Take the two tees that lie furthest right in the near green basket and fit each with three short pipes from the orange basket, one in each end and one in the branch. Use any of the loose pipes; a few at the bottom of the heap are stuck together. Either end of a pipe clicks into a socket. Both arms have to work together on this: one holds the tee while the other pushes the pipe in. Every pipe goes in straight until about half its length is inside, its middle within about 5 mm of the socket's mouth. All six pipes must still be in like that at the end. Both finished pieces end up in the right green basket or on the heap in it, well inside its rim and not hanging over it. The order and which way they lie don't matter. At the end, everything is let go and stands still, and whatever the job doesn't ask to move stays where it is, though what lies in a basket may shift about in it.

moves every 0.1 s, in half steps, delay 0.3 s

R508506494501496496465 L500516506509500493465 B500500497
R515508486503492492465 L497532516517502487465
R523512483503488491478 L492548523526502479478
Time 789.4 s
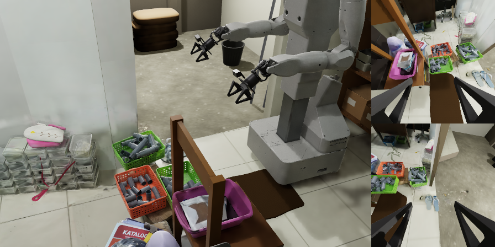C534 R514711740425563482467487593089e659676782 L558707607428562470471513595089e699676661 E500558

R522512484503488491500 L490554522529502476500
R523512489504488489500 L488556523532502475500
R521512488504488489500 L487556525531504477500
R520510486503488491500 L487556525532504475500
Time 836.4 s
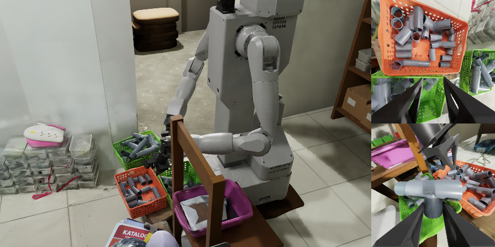C534 R479807617498540408403522512038e522735754 L459810588462592512449469580044e586742568 E500558

R499500497501492515490 L459534507498500487500e427492496
R499500497501494515490e502504501 L456530500498498489500
R501502498502492520490e502504501 L456536487496498488500
R505504498504492520490 L463548490494498485500
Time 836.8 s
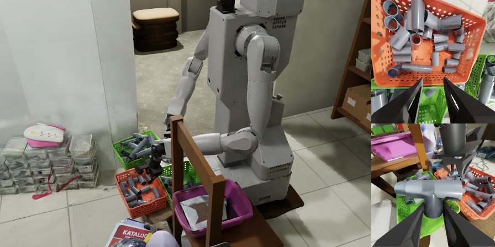C534 R480807617499542409401511506038e520734754 L453819588474596510446477581044e572742571 E500558

R505502498502494513490 L471528505498500493500e447488501
R505502498502496511490 L475522511499500496500e455488495
R503502499502494511490 L477520499499500496500
R496500499501496511490 L476518483
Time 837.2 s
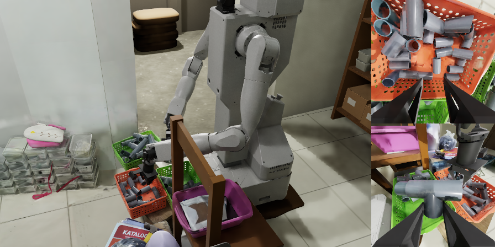C534 R480807617499544410400499501038e520734755 L447826587483598507443484581044e560740573 E500558

R494500498501496509490 L482516490497498497500
R496500499501496509490 L488516498
R498500499500498506490 L489510509e477492492
R498500499500498506490 L489510507e477490486
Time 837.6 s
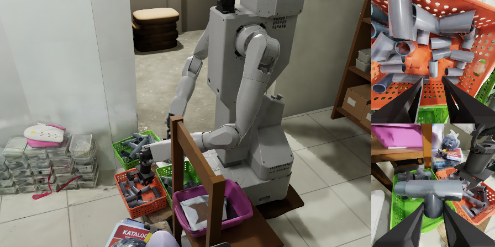C534 R481808617499545411400492497038e519733755 L444830587485599507443486581044e553738574 E500558

R500502500502498507490 L487508495500498500500
R501502498501496509490 L486508480
R498502499502496507490 L492512487
R496500499 L495508496
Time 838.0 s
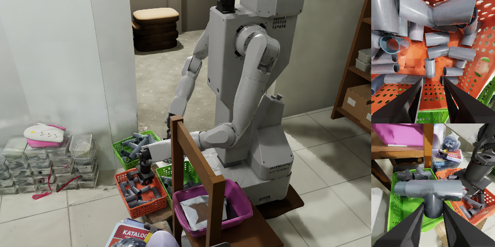C534 R481807617499546411401488495038e519733755 L444833592487599509444486582044e550737574 E500558

R494500500 L496502501e492498493
R496502501 L494500500e492498493
R498504499 L492498497
R497504501 L492498493
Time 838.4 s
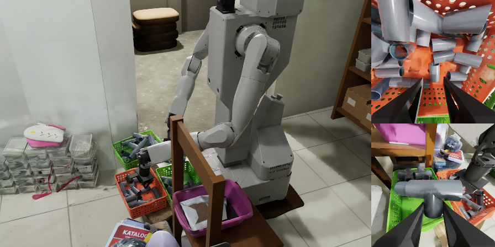C534 R482807616499546411401485493038e518733755 L443834588488599507443487581044e548736573 E500558

R497504501 L492498493
R498502499 L495500496
L499504497
L501506498
